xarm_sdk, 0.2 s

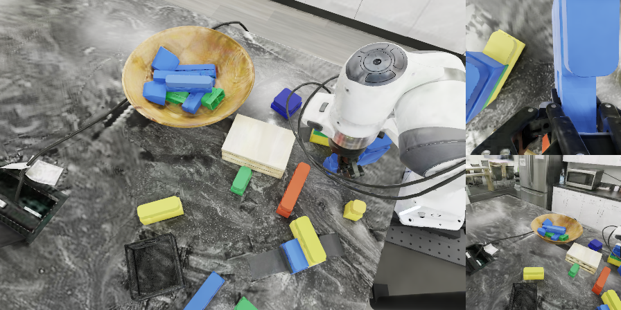R 239 66 73, -16 -12 -98, -51 86 -2, 32. Camera 385 428 697, 13 -43 -89, -95 -31 1
arm.set_servo_cartesian([238.7, 66.2, 72.6, -179.0, -11.3, -149.3])
arm.set_gripper_position(306)

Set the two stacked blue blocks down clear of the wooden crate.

arm.set_servo_cartesian([241.1, 67.2, 32.0, -179.9, -10.2, -146.7])
arm.set_gripper_position(4)
